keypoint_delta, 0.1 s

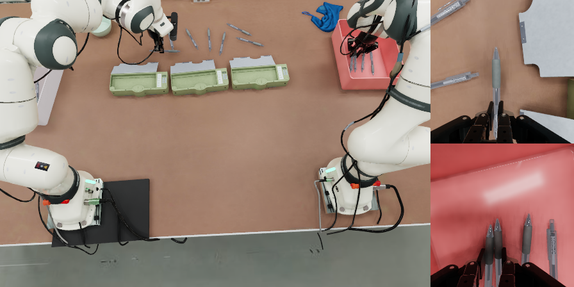R 655 1089 858, 0 100 2, 98 0 -19, 26. L -251 1058 862, -1 100 2, -1 2 -100, 10. Camera 1105, 0 94 35, 100 0 0

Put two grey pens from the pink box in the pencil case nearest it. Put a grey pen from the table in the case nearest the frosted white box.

R494505496526500491476499500 L474446462502500504501501485
